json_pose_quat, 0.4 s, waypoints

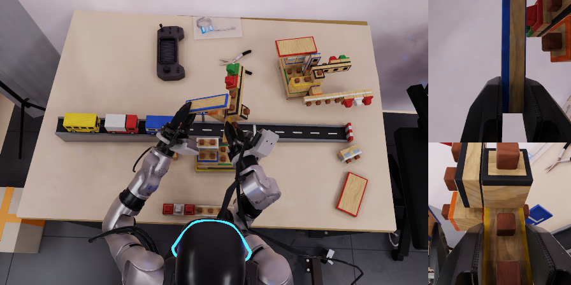R 359 -34 256, 92 33 -22, 4 -63 -78, 31. L 393 71 288, 80 -48 36, 1 -59 -80, 16. Camera 49 -6 985, 34 2 -94, 6 -100 0
{"right": {"position": [0.359, -0.034, 0.256], "rotation": [0.370, -0.750, 0.221, -0.502], "gripper": 0.031}, "left": {"position": [0.393, 0.071, 0.288], "rotation": [0.206, -0.397, 0.401, -0.799], "gripper": 0.016}}

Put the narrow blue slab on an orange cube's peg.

{"right": {"position": [0.359, -0.035, 0.256], "rotation": [0.368, -0.751, 0.221, -0.502], "gripper": 0.000}, "left": {"position": [0.399, 0.063, 0.282], "rotation": [0.205, -0.391, 0.375, -0.815], "gripper": 0.000}}
